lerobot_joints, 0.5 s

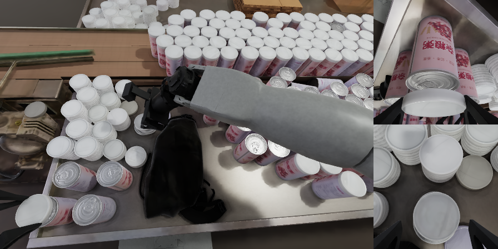R joints -47 -37 78 91 -29 -34 33, 535 24 80, 9 59 -80, 99 -15 0, 72. L joints 49 90 -100 -134 -129 -27 2, 277 251 133, 26 -40 -88, 83 56 0, 64. Camera 259 -60 550, 45 -9 -89, -8 -100 6
{"right_j1.pos": -47.4, "right_j2.pos": -37.0, "right_j3.pos": 78.1, "right_j4.pos": 91.0, "right_j5.pos": -28.5, "right_j6.pos": -33.7, "right_j7.pos": 32.6, "right_grip.pos": 80, "left_j1.pos": 48.9, "left_j2.pos": 89.6, "left_j3.pos": -100.0, "left_j4.pos": -134.0, "left_j5.pos": -128.8, "left_j6.pos": -27.0, "left_j7.pos": 1.8, "left_grip.pos": 71}

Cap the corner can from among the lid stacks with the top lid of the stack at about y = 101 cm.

{"right_j1.pos": -46.7, "right_j2.pos": -36.9, "right_j3.pos": 78.4, "right_j4.pos": 89.9, "right_j5.pos": -28.1, "right_j6.pos": -32.6, "right_j7.pos": 32.2, "right_grip.pos": 81, "left_j1.pos": 48.8, "left_j2.pos": 89.5, "left_j3.pos": -100.1, "left_j4.pos": -133.6, "left_j5.pos": -129.0, "left_j6.pos": -26.8, "left_j7.pos": 1.9, "left_grip.pos": 66}
